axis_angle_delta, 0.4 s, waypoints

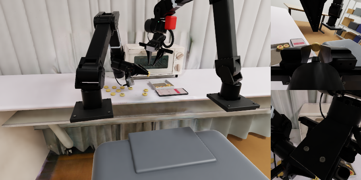R 280 -20 160, -11 27 -96, -53 -83 -17, 23. L 276 1 112, -52 -84 -17, -85 48 24, 24. Camera -470 174 352, 91 -14 -40, -15 -99 0

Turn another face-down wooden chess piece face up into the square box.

right position: 0.3 -0.9 0.6; rotation: 0.54 0.01 -0.84 26.9; gripper: 4.0
left position: 0.8 0.6 1.0; rotation: 0.51 0.79 0.34 18.3; gripper: 1.4
